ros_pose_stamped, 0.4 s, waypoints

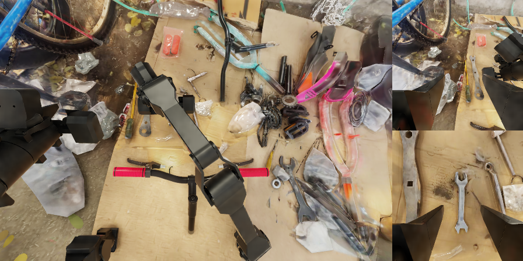R 451 36 49, 27 -4 -96, 1 -100 5, 58. L 351 228 285, 77 0 -64, -1 -100 -1, 59. Camera 216 -35 637, 24 -4 -97, 0 -100 4
right_pose: {position: {x: 0.4512, y: 0.0362, z: 0.0493}, orientation: {x: 0.991, y: 0.010, z: 0.135, w: 0.023}}
right_gripper: {position: 0.0581}
left_pose: {position: {x: 0.3510, y: 0.2277, z: 0.2852}, orientation: {x: -0.905, y: 0.008, z: -0.426, w: 0.003}}
left_gripper: {position: 0.0588}

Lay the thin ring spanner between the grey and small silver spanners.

right_pose: {position: {x: 0.4395, y: -0.0277, z: 0.0487}, orientation: {x: 0.977, y: 0.089, z: 0.195, w: -0.019}}
right_gripper: {position: 0.0580}
left_pose: {position: {x: 0.3511, y: 0.2278, z: 0.2852}, orientation: {x: -0.905, y: 0.009, z: -0.426, w: 0.003}}
left_gripper: {position: 0.0584}
